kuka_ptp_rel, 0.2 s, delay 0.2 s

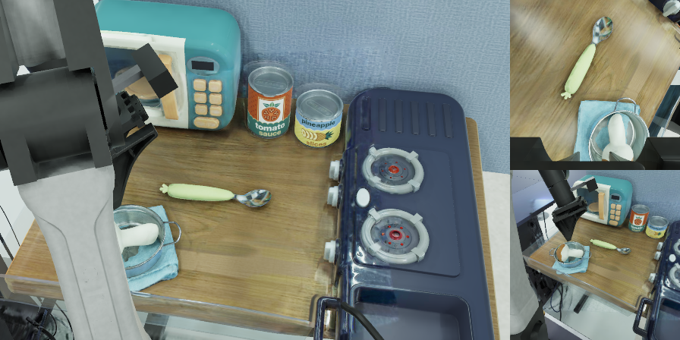R joints 27 117 91 -77 21 85, 301 134 67, -2 -41 -91, -82 -51 25, 36. Camera -179 -133 658, 68 12 -73, 17 -99 0

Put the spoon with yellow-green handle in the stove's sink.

PTP_REL {A1 -5.17, A2 -0.85, A3 -1.12, A4 2.29, A5 -2.07, A6 0.24}
GRIP(36.1)
